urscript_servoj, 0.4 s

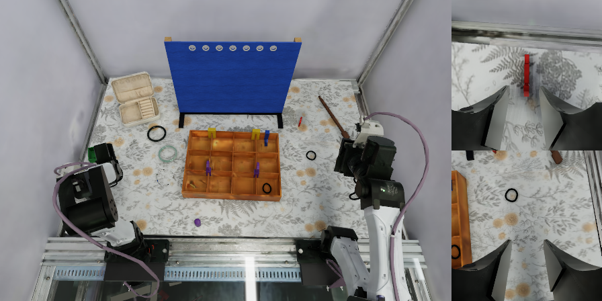R joints -8 41 49 -45 0 0, 228 -336 222, 80 -11 -60, -14 -99 -1, 41. L joints 20 87 31 -13 -50 -63, 195 504 27, -6 81 -58, 100 7 -1, 39. Camera -176 25 981, 50 0 -87, 0 -100 0
servoj([-0.1400, 0.7199, 0.8576, -0.7913, -0.0041, -0.0012]) # right
rq_move(142) # right
servoj([0.3494, 1.5224, 0.5426, -0.2328, -0.8727, -1.1018]) # left
rq_move(148) # left

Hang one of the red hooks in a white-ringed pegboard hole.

rq_move(143) # right
servoj([0.3608, 1.5355, 0.5352, -0.1931, -0.8470, -1.0837]) # left
rq_move(150) # left
